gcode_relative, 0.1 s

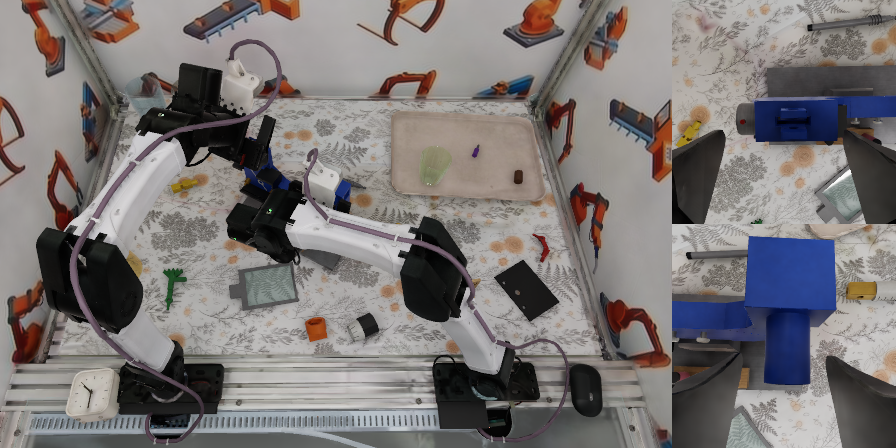R 288 6 161, 75 -43 -50, -47 -88 5, 68. L 412 170 228, 62 -34 -71, -48 -88 0, 95. Camera -172 7 954, 49 -2 -87, -1 -100 2

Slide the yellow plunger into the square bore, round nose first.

T1 G91 G1 X3.3 Y-2.7 Z0.0 A0.0 B0.0 C0.0 S67.4
T2 G91 G1 X1.0 Y-0.4 Z-2.4
